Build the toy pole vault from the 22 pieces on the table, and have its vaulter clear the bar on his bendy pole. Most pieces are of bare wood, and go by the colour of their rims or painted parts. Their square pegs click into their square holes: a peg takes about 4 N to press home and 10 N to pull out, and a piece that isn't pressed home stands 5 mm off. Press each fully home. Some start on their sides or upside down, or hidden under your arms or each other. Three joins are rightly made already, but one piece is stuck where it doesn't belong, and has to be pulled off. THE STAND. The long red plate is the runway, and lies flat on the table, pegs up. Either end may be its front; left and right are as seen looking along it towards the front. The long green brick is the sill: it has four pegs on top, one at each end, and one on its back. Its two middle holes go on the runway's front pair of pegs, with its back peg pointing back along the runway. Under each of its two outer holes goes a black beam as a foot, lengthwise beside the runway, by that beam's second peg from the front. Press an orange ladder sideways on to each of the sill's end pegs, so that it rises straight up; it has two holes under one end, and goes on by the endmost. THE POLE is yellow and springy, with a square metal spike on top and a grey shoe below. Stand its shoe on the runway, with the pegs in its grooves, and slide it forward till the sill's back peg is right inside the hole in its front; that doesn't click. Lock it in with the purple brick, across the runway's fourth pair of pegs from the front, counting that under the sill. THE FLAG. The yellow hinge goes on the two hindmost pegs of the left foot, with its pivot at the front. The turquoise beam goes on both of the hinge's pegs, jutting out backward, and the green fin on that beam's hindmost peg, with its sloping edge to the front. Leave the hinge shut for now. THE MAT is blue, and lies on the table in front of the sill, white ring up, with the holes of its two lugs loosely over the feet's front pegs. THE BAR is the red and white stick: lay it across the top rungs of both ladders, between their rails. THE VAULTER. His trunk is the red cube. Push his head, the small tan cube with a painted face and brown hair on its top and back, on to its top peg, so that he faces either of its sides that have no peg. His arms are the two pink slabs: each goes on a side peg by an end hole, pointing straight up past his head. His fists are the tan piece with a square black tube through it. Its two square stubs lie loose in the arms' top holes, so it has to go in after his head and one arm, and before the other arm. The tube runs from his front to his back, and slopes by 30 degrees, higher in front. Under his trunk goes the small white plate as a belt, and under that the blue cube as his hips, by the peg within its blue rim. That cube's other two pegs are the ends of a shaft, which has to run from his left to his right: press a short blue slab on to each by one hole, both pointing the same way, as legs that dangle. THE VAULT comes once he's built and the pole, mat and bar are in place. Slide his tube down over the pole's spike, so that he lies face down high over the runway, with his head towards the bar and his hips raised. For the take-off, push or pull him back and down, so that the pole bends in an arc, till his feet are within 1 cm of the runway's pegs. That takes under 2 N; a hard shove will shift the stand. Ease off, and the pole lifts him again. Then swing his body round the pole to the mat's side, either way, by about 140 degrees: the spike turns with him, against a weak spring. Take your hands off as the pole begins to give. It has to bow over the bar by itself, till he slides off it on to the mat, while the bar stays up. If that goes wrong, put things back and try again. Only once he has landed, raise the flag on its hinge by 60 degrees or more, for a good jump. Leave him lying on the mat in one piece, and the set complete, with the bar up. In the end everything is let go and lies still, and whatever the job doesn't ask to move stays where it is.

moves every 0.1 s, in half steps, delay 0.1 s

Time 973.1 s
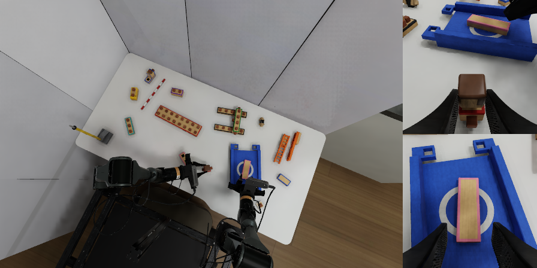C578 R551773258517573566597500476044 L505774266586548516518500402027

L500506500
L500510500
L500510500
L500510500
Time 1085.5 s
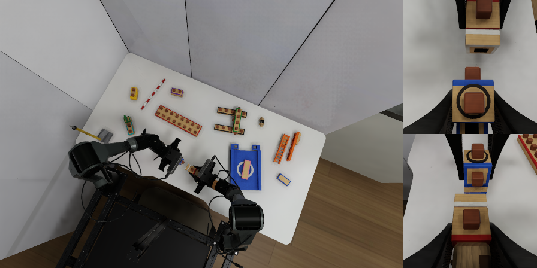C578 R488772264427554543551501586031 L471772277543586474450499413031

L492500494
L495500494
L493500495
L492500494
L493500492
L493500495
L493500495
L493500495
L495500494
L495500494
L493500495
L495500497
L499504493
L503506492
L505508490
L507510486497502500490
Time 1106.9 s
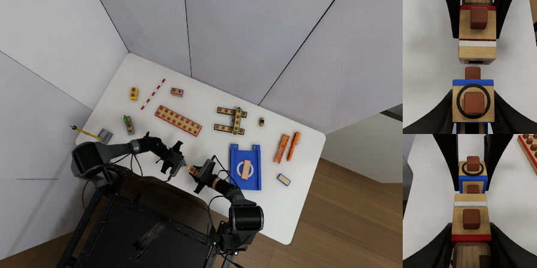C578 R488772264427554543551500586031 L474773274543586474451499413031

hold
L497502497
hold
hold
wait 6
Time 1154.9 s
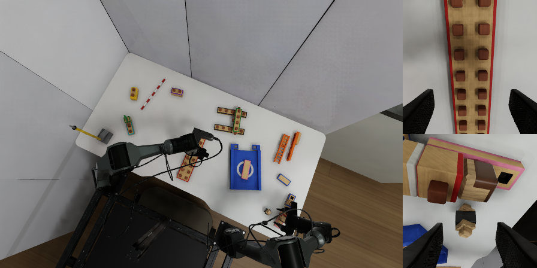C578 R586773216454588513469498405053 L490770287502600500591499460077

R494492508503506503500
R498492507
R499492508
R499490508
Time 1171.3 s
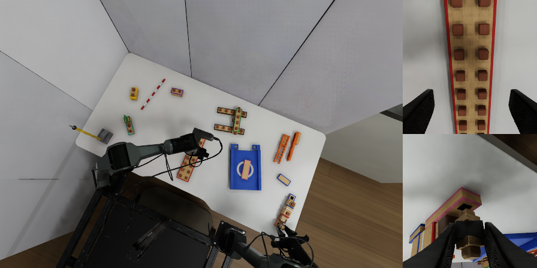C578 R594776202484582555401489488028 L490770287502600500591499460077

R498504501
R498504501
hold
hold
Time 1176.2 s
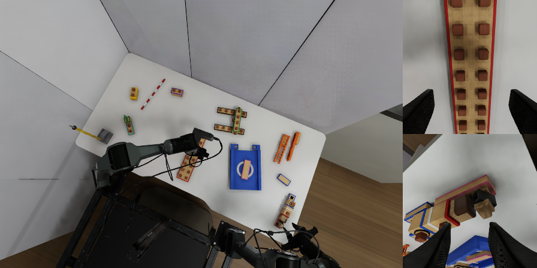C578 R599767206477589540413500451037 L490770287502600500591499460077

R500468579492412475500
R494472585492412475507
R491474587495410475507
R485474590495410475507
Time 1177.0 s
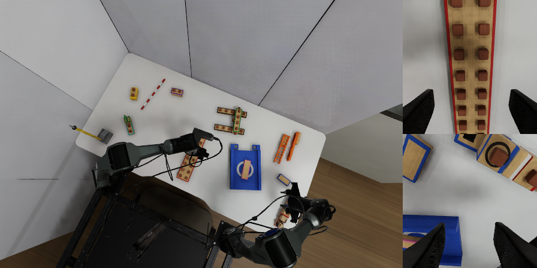C578 R590763238473596508498508400049 L490770287502600500591499460077

R461482599505412475500
R454484600506412474505
R449486600508412475500
R437494599509412477500
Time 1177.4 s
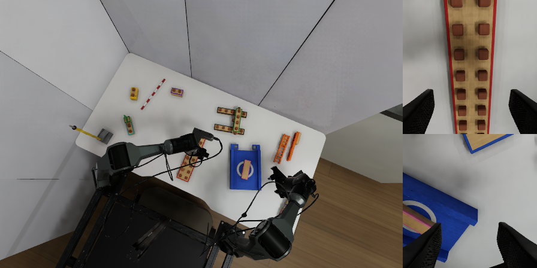C578 R579762253481598498548508413056 L490770287502600500591499460077

R430498597509412477500
R421510595509412479500
R415520592509412479500
R434540573510430484500
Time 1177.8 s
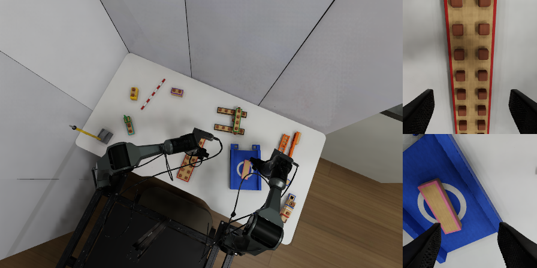C578 R563764267492600495585504448057 L490770287502600500591499460077

R453556556510450487500
R481542533506474492500
R497520515503488495500
R507502508503496495500
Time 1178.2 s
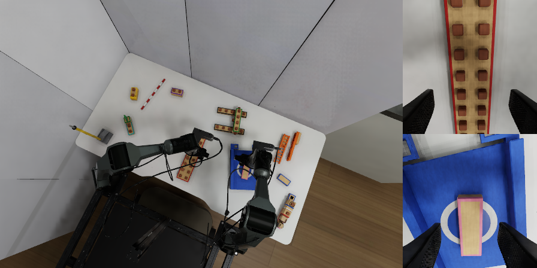C578 R554773274498600497596501473057 L490770287502600500591499460077

R508496506503498495500
R510494505
R508494506
R508494506
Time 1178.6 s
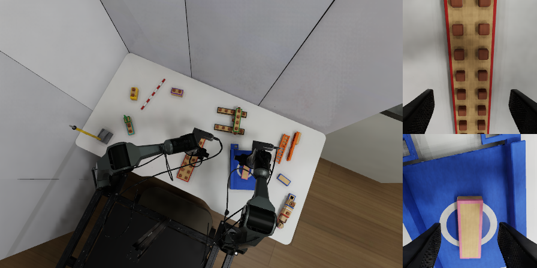C578 R555773274499600497597500474057 L490770287502600500591499460077

R508494506
R508494506
R507494505
R505494506
R505494506
R504494505
R502494506
R502494506
R504494505
R504494505
R502494506
R502494506
R504494505
R504494505
R504494505
R502494506
R504494505
R502496506
R502512506
R501526504
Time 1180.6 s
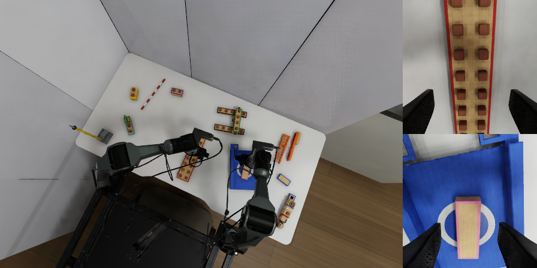C578 R555773274500600497597500475057 L490770287502600500591499460077

R501532502
R499534498
R500530500
R501526502
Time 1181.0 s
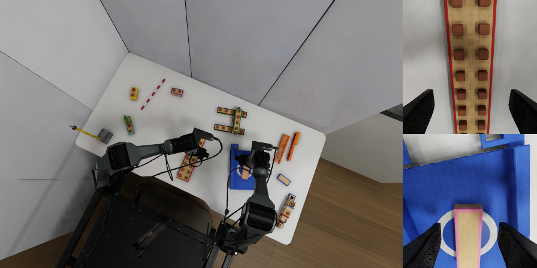C578 R555777275500600498597499475057 L490770287502600500591499460077

R500524500
R500522500
R500520500
R500520497
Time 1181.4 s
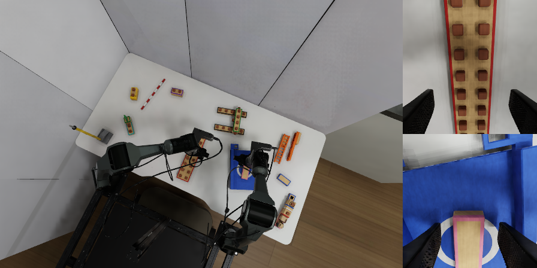C578 R555781275500600498597499475057 L490770287502600500591499460077

R500516497
R500512497
R500506497
R500504497500500500460
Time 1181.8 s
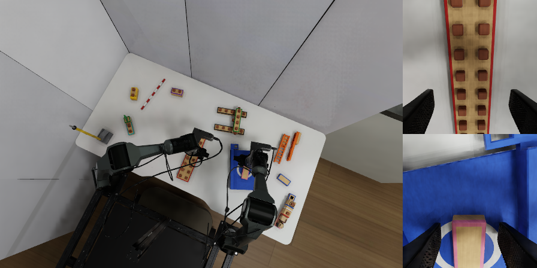C578 R555783275500600499597499475057 L490770287502600500591499460077

R500504497500500500460
R500504497500500500460
R500502497500500500470
R500502497500500500470
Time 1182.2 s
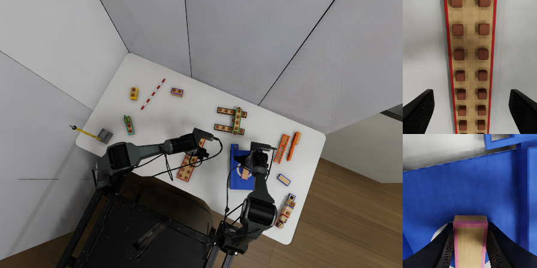C578 R555783275500600499597499475031 L490770287502600500591499460077

R500502497500502500470
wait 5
R502484499
R502466499
R506444495
R510428494
R536412480501504502490
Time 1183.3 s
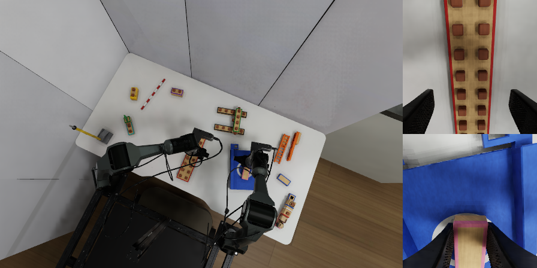C578 R555779274500600499597499475031 L490770287502600500591499460077

R561404463501510502490
R584408441501514502490
R592418429503514503490
R591430416501514504490
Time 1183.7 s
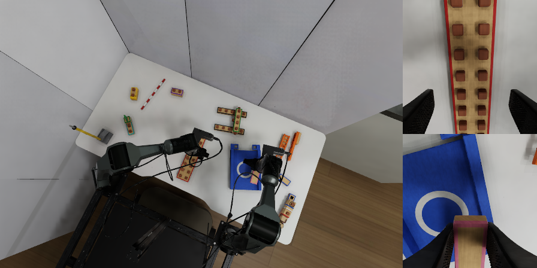C578 R566766268501600499595499468031 L490770287502600500591499460077

R589438407501514504490
R583448400503516503490
R577454394503516503490
R567466384503516503490
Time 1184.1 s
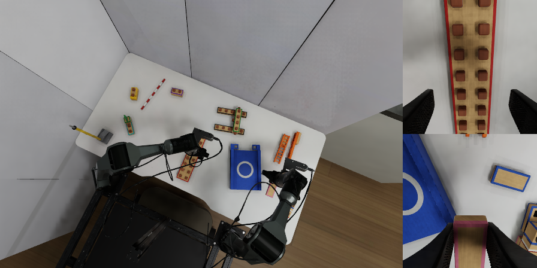C578 R583758253500600501591500458031 L490770287502600500591499460077

R559474378503514503490
R549492376503514503490
R543508378503512503490
R530526409503508503490
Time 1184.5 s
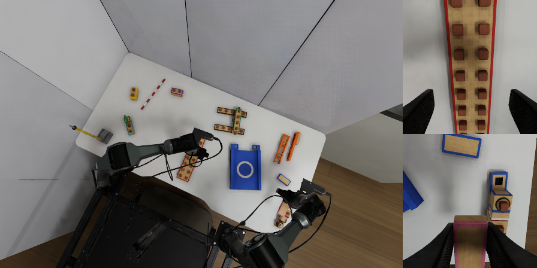C578 R593756232499600501586501448031 L490770287502600500591499460077

R522538439
R516536470
R512534487
R509532492
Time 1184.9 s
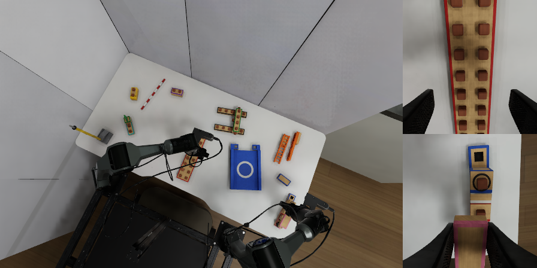C578 R596762221499600501584502446031 L490770287502600500591499460077

R508532493
R506520495
R504510499
hold
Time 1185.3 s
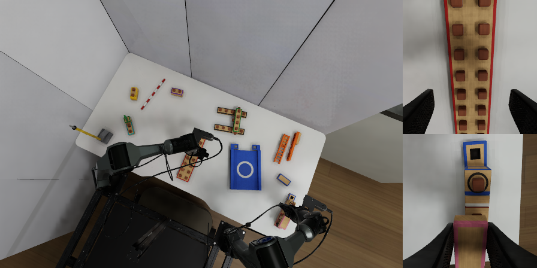C578 R597766219499600502584502446031 L490770287502600500591499460077

hold
hold
hold
hold
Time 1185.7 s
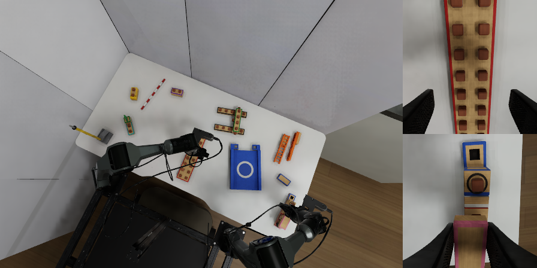C578 R597767219499600502584502446031 L490770287502600500591499460077

hold
hold
hold
R503504497
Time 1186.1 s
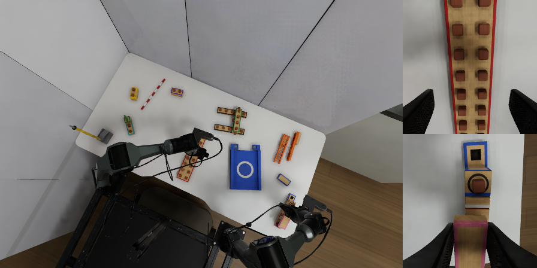C578 R597767219498600503584503447031 L490770287502600500591499460077

R503510495499500498490
R503510495
R502512493497498497490
R501514492
R501518489
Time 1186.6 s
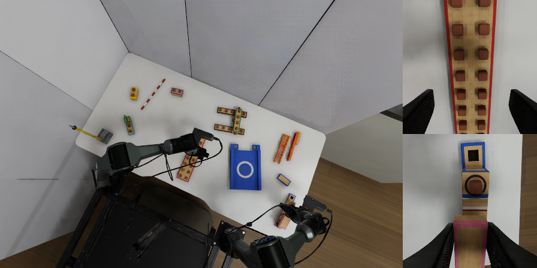C578 R598768219499600503584502446031 L490770287502600500591499460077

R502518487
R501514489
R501508492
R498506494
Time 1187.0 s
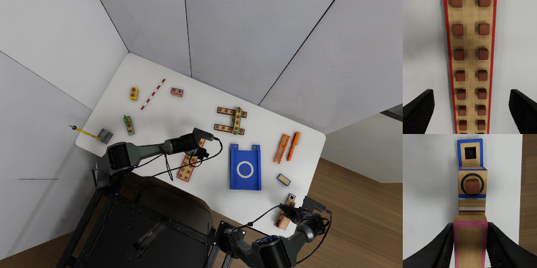C578 R598770218499600503584502446031 L490770287502600500591499460077

R498504494
R498504494
R498504494
R496504495
R497504497
R499504496
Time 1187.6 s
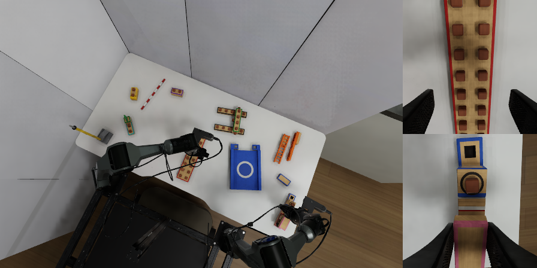C578 R598770218499600502584502446031 L490770287502600500591499460077

hold
hold
hold
hold
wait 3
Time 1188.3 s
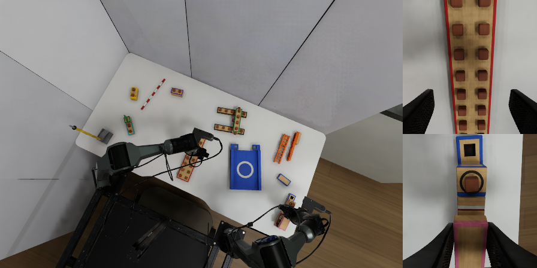C578 R598771217499600502585502447031 L490770287502600500591499460077

R500502500498498501490
R500506497
R500506497
R502506496
R500508497
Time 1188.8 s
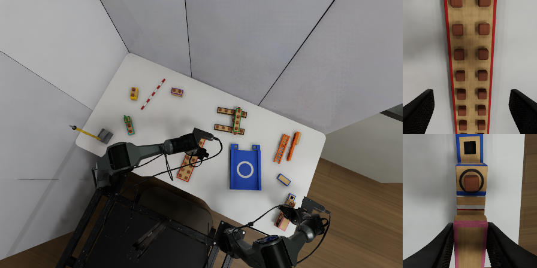C578 R598772217499600501585502448031 L490770287502600500591499460077

R502510499
R500510500
R500510500
R500506500
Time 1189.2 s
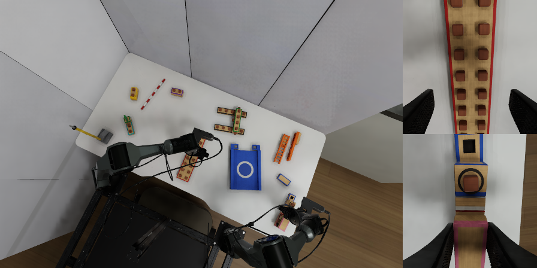C578 R598773216499600501585502448031 L490770287502600500591499460077

hold
hold
hold
R496508498498500501490
R492514497498500504490
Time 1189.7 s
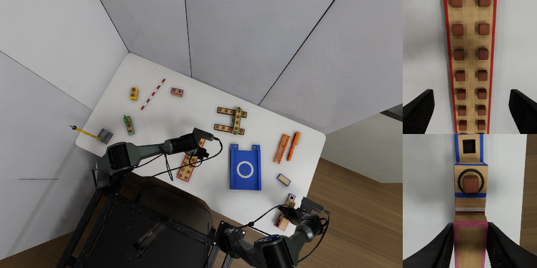C578 R598774216499600501585502448031 L490770287502600500591499460077

R489520496498500507490
R485524495497500508490
R485520495497500508490
R483516496498500507490
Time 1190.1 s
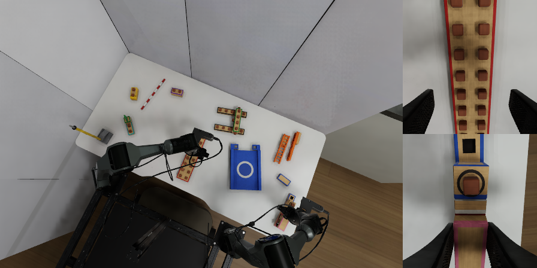C578 R598775216498600501585502448031 L490770287502600500591499460077

R483518496498500507490
R483518496498500507490
R483516496498500507490
R489512496498500504490
R494506500498500501490
R497502500
R501500502500500500490
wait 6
R500500500500500500515
R500500500500500500515
R500502500500500500512
hold
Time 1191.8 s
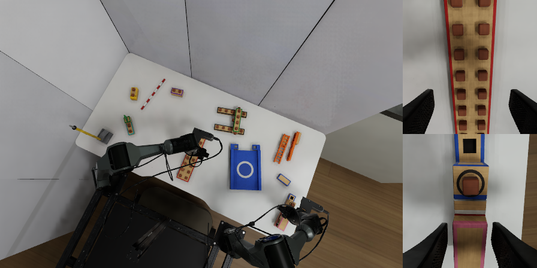C578 R598775216498600501585502448044 L490770287502600500591499460077

hold
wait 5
R500478500
R500456497
R505424509500484500500
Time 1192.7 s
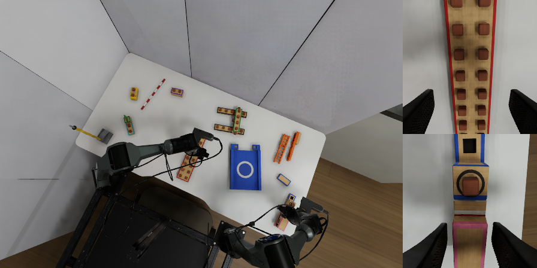C578 R598775216498600501585502448045 L490770287502600500591499460077

R511396522500468497500
R515408542499444496500
R514430559499426496500
R512460569497416497505
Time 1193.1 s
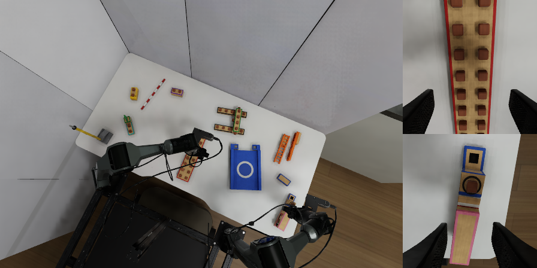C578 R601762220500600501594501465045 L490770287502600500591499460077

R513476573497414497505
R510494576497414500507
R510504579497414500505
R507514581496412498506
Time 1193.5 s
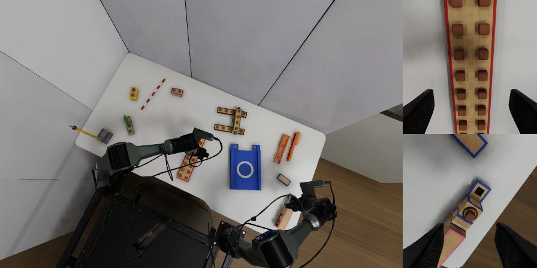C578 R604759231501600501599499513052 L490770287502600500591499460077

R504522584496412498500
R501542587496414498500
R500558589497416497500
R502572570500436497500
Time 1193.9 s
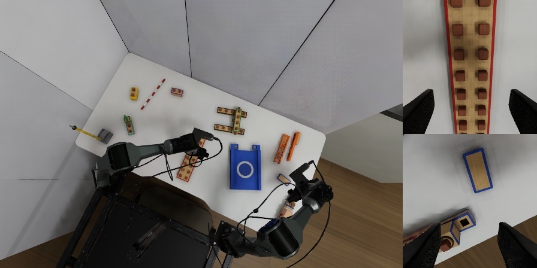C578 R605765243501600499581500558057 L490770287502600500591499460077

R506578550502458496500
R508550528502480496500
R505524515503492497500
R501504507
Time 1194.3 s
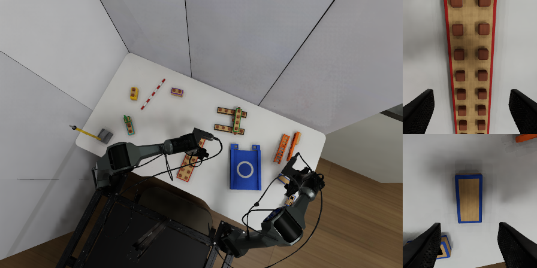C578 R606776250502600499566499575057 L490770287502600500591499460077

R500500506
R497500505
R497500505
R497500505
R497500505
R495500504
R495500504
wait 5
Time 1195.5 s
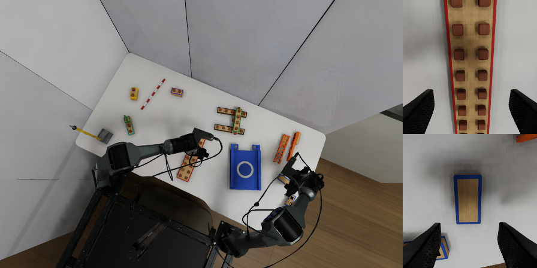C578 R606777250502600500565499576057 L490770287502600500591499460077

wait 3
R500516500
R500530500500498500500
R502534499
R502534499
R500530500
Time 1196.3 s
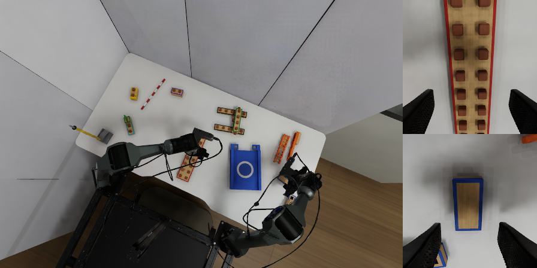C578 R606781250502600500564499577057 L490770287502600500591499460077

R500526500
R499524498
R499516498
R500516500
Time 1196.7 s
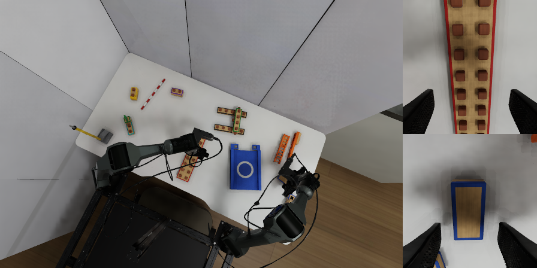C578 R606784250503600500564499577057 L490770287502600500591499460077

R502518499
R502520499
R499518498
R499512498
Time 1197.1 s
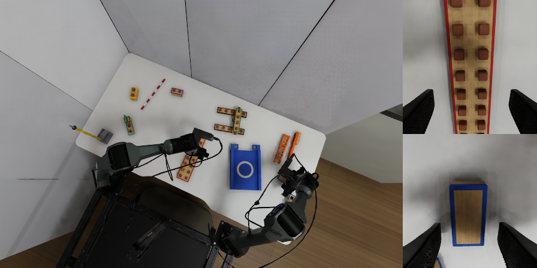C578 R606787251503600500564498577057 L490770287502600500591499460077

R499506498
R499504498498500501460
R499504498498500501460
R499504498498500501460
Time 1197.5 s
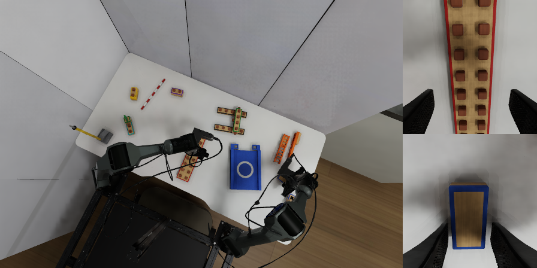C578 R606787250503600500564498577037 L490770287502600500591499460077

R499504498498500501470
R499504498498500501470
R499504498498500501470
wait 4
R500486500
R499468498
R499450498500502500490
